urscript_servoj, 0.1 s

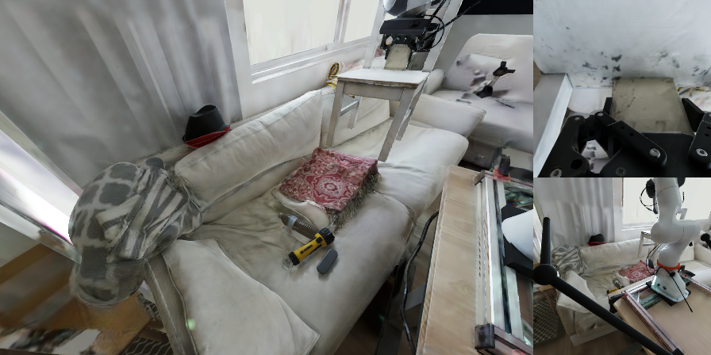R joints -15 37 -39 -94 8 137 42, 469 -575 600, -4 -34 -94, 100 -6 -2, 85. Camera 322 482 825, 48 -54 -69, -78 -62 -7
servoj([-0.2566, 0.6445, -0.6810, -1.6389, 0.1482, 2.3908, 0.7360])
rq_move(8)

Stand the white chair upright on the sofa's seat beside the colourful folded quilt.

servoj([-0.3135, 0.7497, -0.6907, -1.5319, 0.1330, 2.4675, 0.7260])
rq_move(125)
